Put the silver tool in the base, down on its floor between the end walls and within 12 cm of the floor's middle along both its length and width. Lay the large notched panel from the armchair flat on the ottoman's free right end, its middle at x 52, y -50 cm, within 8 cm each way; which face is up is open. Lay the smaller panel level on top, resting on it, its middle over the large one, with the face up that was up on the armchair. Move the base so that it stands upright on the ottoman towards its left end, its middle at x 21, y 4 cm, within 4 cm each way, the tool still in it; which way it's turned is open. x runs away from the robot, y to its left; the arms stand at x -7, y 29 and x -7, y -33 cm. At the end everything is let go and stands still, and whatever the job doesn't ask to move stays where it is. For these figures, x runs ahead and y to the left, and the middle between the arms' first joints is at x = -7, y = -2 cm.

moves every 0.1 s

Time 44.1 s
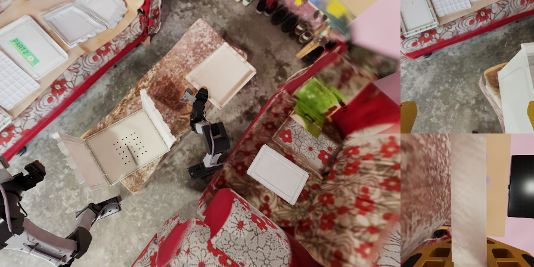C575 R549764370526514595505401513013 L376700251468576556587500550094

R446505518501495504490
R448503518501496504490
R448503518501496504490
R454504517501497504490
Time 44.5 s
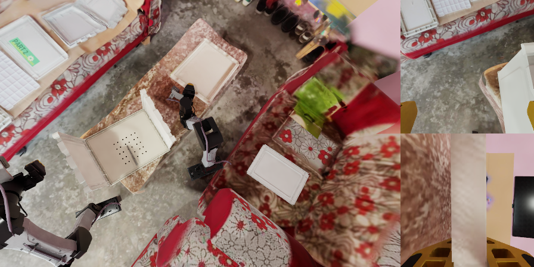C575 R529767375515517597505401516013 L376700251468576556587500550094

R460506515501497504490
R472509512501499503490
R481511510501501503490
R490514507501502502490
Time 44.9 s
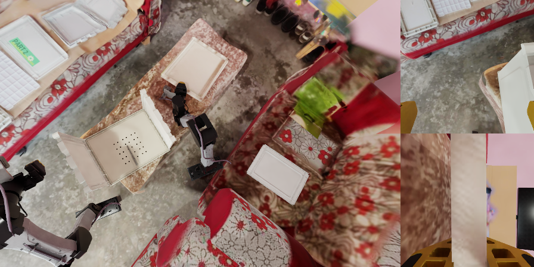C575 R519772378509519598505402518013 L376700251468576556587500550094

R496515505502503502490
R500514504502504503490
R501513504502504503490
R501511504500504503514
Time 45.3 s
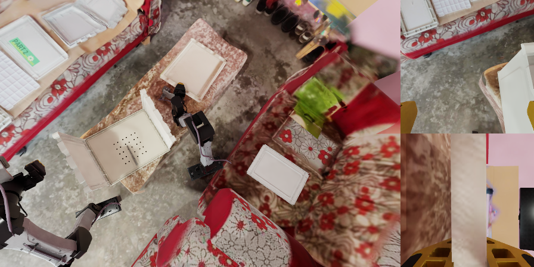C575 R518776378509518598507402518013 L376700251468576556587500550094

R502511503498503503500
R502509502496503503515
R503507502496503505500
R502502502498503506508
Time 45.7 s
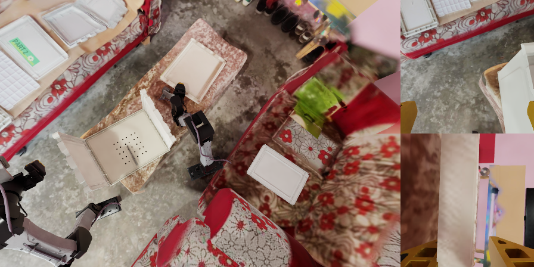C575 R518779378510523597507403522031 L376700251468576556587500550094

R502497503499503506506
R501495503501502505500
R501492504502502505500
R501491504503502504500
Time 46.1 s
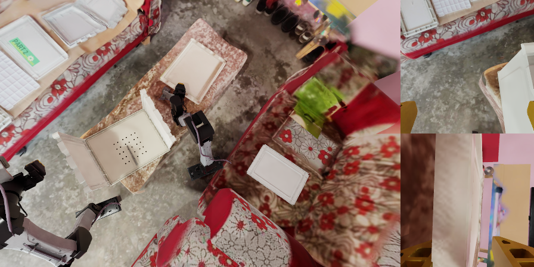C575 R518781378510525596508403525035 L376700251468576556587500550094

R501491503503502504500
R500491503502502503500
R501493502502502503500
R501493502
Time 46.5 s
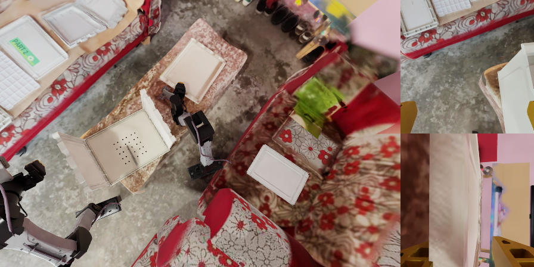C575 R518779379510524597511403523035 L376700251468576556587500550094

R502496500
R502497500
R502497500
R502498500
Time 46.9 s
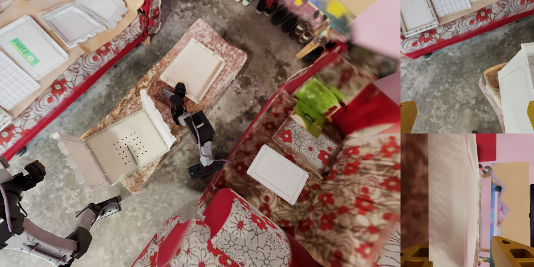C575 R518778379510524597512403522035 L376700251468576556587500550094

hold
hold
hold
hold
R500501500498499500505
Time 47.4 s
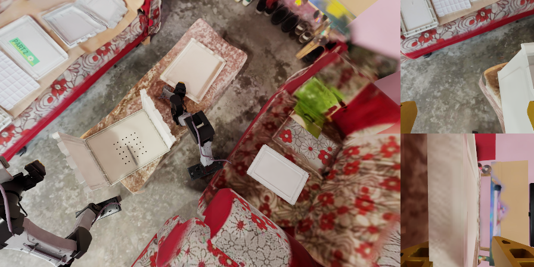C575 R518778379511524597512403522036 L376700251468576556587500550094

R500501501496499502505
R500500502493499505513
R499498504491499509511
R499499504488499512514
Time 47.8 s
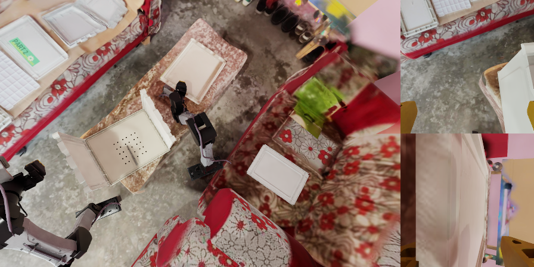C575 R519779379512534593515407533053 L376700251468576556587500550094

R498501504487498514509
R497505503485498516509
R495508502484498518505
R493511502483498519506
